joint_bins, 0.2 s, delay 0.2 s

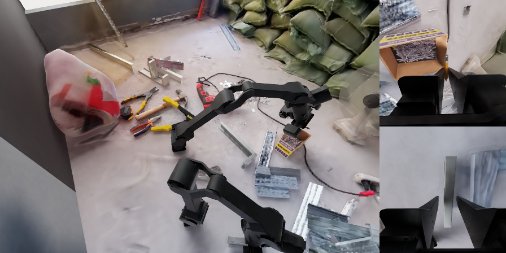R joints -34 81 47 -56 0 -19, 175 -285 45, 0 0 -100, -26 -97 1, 36. L joints -8 132 124 -51 0 -129, 567 87 131, 51 -7 -86, 74 54 40, 5. Camera -39 -348 825, 11 60 -79, 98 -18 0

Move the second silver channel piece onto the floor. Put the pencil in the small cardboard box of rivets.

128 128 128 128 128 128 107 128 132 114 142 128 128 0
